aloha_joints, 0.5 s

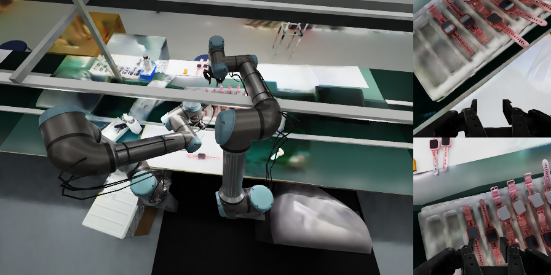R joints 103 -61 71 -107 -92 -155, 679 2 227, 13 -1 -99, -21 -98 -2, 45. L joints 40 -99 130 -131 -81 -193, 402 71 149, 23 -4 -97, -58 -81 -11, 46. Camera -159 -21 1058, 47 3 -88, 10 -99 2
[0.697, -1.727, 2.264, -2.292, -1.416, -3.368, 0.53, 1.797, -1.068, 1.234, -1.862, -1.607, -2.708, 0.52]

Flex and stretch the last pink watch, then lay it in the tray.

[0.568, -1.826, 2.583, -2.357, -1.550, -2.744, 0.52, 1.797, -1.068, 1.234, -1.863, -1.607, -2.709, 0.53]
